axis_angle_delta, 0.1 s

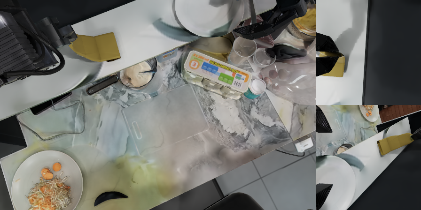R 474 -297 436, 36 68 -64, 88 -47 -1, 92. L 568 91 464, 45 -20 -87, -2 -98 22, 9. Camera 215 20 1021, 21 -10 -97, -41 -91 0

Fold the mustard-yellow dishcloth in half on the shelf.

right position: 0.0 0.0 0.0; rotation: 0.99 -0.10 0.10 0.1; gripper: 9.2
left position: 0.0 -4.1 3.5; rotation: -0.29 -0.95 -0.11 1.0; gripper: 0.0
